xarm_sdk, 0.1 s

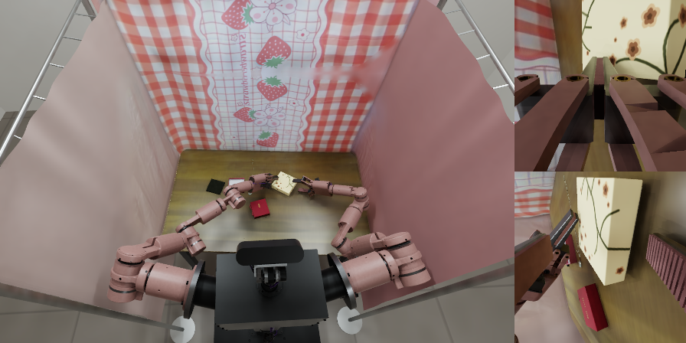R 514 -191 52, 42 78 -47, -22 -41 -88, 73. L 570 -88 44, 48 -70 -52, -50 27 -82, 0. Camera -191 27 1330, 53 -1 -85, -5 -100 -1
right.set_servo_cartesian([513.9, -191.1, 52.5, -117.8, -0.2, -28.0])
right.set_gripper_position(762)
left.set_servo_cartesian([570.3, -88.4, 44.2, -122.4, -12.9, -137.6])
left.set_gripper_position(0)

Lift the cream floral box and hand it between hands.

right.set_servo_cartesian([515.8, -189.3, 55.7, -117.9, 0.1, -28.1])
right.set_gripper_position(774)
left.set_servo_cartesian([570.2, -88.6, 42.6, -123.1, -12.7, -137.2])
left.set_gripper_position(5)
